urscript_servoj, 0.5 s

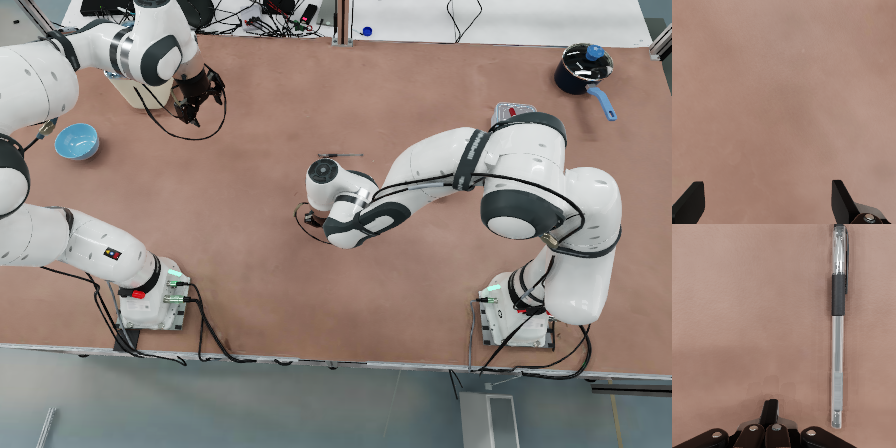R joints 70 29 2 -119 0 149 71, 187 28 26, 0 -1 -100, 2 -100 1, 0. L joints -22 -15 0 -138 0 123 -78, 421 366 258, 0 0 -100, 84 -54 0, 89. Camera -249 -24 1133, 38 2 -93, 5 -100 0
servoj([1.2144, 0.5070, 0.0286, -2.0842, -0.0045, 2.5952, 1.2369]) # right
rq_move(254) # right
servoj([-0.3805, -0.2549, -0.0046, -2.4127, -0.0075, 2.1492, -1.3643]) # left
rq_move(0) # left

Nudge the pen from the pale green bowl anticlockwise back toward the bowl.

servoj([1.2098, 0.4860, 0.0345, -2.1081, -0.0021, 2.5978, 1.2355]) # right
rq_move(255) # right
